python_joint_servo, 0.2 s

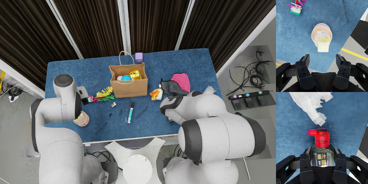R joints 17 4 -18 -166 36 165 0, 309 -276 34, -4 13 -99, -99 -15 2, 43. L joints 33 -32 -30 -159 -2 127 29, 331 320 218, -10 23 -97, -91 -40 0, 58. Camera 54 -29 1165, 36 -1 -93, -6 -100 -1
right.servo_j([0.289, 0.075, -0.318, -2.904, 0.625, 2.875, -0.001])
right.gripper.move(0.043)
left.servo_j([0.573, -0.552, -0.530, -2.784, -0.029, 2.224, 0.512])
left.gripper.move(0.058)

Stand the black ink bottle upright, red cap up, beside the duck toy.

right.servo_j([0.127, -0.246, -0.137, -3.007, -0.048, 2.767, 0.656])
right.gripper.move(0.003)
left.servo_j([0.563, -0.558, -0.522, -2.780, -0.041, 2.217, 0.522])
